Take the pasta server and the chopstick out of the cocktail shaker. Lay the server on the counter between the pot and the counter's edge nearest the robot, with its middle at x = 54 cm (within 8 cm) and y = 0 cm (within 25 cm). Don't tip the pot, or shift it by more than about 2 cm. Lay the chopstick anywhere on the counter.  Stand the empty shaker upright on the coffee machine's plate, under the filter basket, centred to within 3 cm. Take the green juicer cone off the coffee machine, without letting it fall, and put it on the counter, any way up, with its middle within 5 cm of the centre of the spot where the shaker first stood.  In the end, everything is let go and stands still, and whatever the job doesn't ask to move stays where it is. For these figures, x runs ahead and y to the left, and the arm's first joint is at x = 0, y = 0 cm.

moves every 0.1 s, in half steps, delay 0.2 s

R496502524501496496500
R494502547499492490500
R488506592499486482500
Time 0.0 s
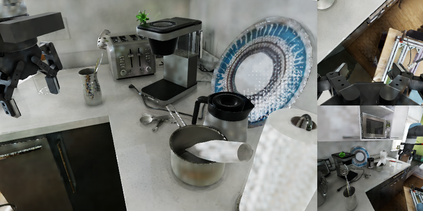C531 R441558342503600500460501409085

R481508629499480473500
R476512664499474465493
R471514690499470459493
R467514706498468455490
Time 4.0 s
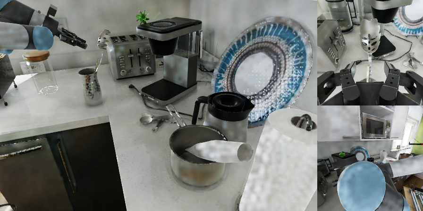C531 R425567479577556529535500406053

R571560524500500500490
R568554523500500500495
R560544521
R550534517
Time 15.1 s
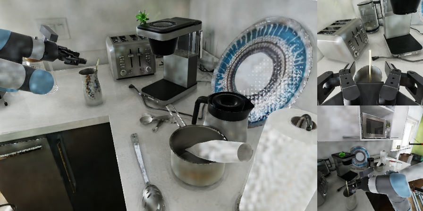C531 R421578471561544566564520426057

hold
R514510513500500500491
R528520528501500502491
R548534549501500502474
R563544566501500502474
R566546569500500500477
R564546568500500500480
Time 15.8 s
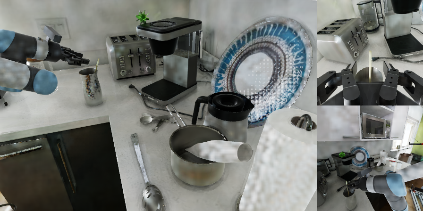C531 R423580474561545566564521426049

R555538558500500500491
R546532546
R531522531500500500472
R520514520500500500472
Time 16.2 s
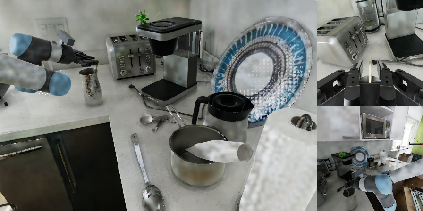C531 R431585482561545566564521426028

R511508511500500500472
R505504505
R503502503500500500483
R501502502500500500494
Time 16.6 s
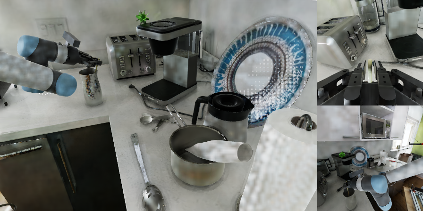C531 R434587485561545565564521426011

R500502500500500500494
R500502500500500500494
R506476500
R513452501
R523406502
R534366503
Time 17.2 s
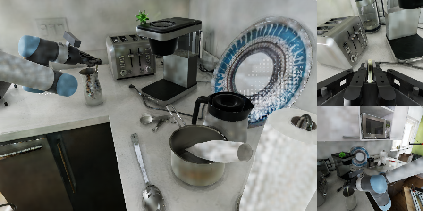C531 R434587485561545566564521426006

R543326505
R549300505
R554284502499500502494
R557276497497502505494
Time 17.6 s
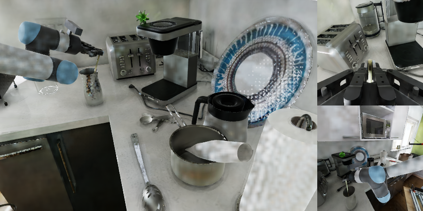C531 R438574486561545565564521426006

R553324459483506521494
R547374421471510539494
R536446395458514553494
R528502381453516563494
